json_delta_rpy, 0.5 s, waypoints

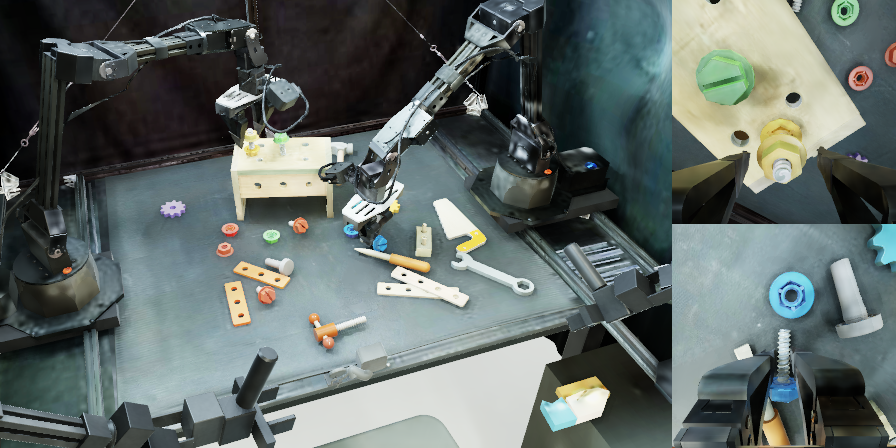R -16 -113 16, 12 7 -99, 52 -85 0, 10. L 204 73 167, -1 2 -100, -60 80 3, 46. Camera -948 278 831, 75 -26 -61, -32 -95 0

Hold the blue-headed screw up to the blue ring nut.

{"right": {"position": {"x": 1.0, "y": -6.9, "z": 6.2}, "rotation": {"roll": -0.1, "pitch": 0.0, "yaw": 7.9}, "grip": 0.07}, "left": {"position": {"x": -1.5, "y": -1.8, "z": 41.8}, "rotation": {"roll": -1.1, "pitch": -0.4, "yaw": 0.5}, "grip": 0.80}}
